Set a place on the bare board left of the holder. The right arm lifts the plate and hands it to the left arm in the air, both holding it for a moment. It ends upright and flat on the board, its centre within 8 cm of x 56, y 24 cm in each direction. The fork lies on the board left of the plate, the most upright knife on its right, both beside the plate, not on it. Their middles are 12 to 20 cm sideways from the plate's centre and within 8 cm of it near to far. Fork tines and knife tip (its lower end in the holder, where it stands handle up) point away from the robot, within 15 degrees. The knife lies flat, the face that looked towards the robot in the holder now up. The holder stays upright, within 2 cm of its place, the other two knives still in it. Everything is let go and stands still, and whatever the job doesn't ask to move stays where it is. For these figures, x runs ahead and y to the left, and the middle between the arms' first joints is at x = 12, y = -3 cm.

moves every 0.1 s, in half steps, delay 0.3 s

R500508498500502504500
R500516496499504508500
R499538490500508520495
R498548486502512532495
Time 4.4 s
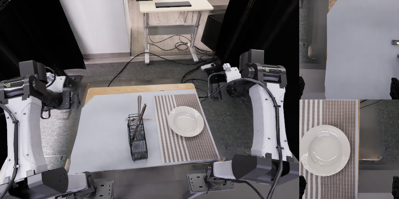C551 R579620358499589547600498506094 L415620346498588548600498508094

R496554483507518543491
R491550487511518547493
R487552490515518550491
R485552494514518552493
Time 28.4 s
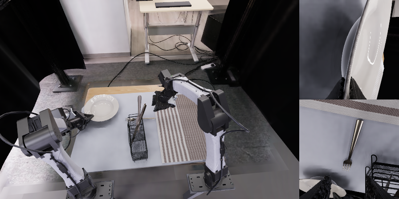C551 R507674377453588498522510403040 L413688375550550570536414536007

R500546486479506490500 L530530469490510479493
R504544482479506490500 L532530465491510477493
R504538480481504490500 L532528465489510477493
R507534477483502490500 L532524465489510477493
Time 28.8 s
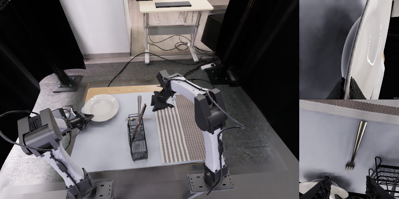C551 R505677379453588497520507402040 L412689376550550571537414535007

R507530477483502490500 L532522467491510477493
R507530477483502490500 L532520467491510477493
R507530477483502490500 L532520465489510477493
R507530475485502490500 L532518467488510479493
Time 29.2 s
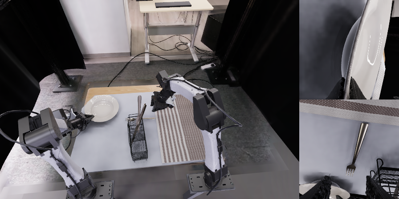C551 R505678380453588496519506402040 L412690376550550571537414535007

R508520479487502492500 L527512473490508483493
R508510485492502495500 L523508478491506487493
R507506491494502495500 L516506484493504489493
R505506494 L509504491495502493493
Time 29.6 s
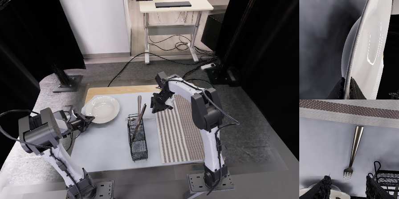C551 R504681378455589492519501402040 L414692374554548569533412535007

R504504498 L505502494
R502504500
hold
hold
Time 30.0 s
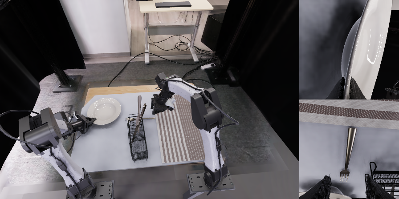C551 R505681377456589490518498402040 L416692372558547567530412536007

hold
hold
R496510500 L498500500498500500521
R490520499 L498498500498500500521
R480542496 L498496502498500502526
